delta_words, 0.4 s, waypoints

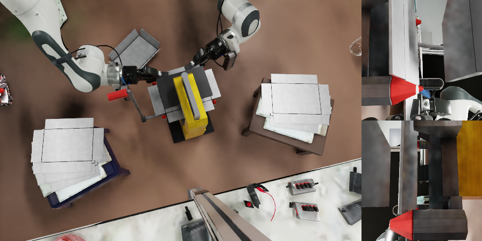R -63 903 381, 100 1 1, -1 100 1, 3. L 30 902 411, -81 0 -59, -2 -100 3, 3. Camera 1078, 0 98 21, 100 0 0

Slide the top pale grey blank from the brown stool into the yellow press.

R right 1 down 10 near 5 tipnear 1 tipright 1 close 3 L down 10 near 5 tipleft 1 close 3
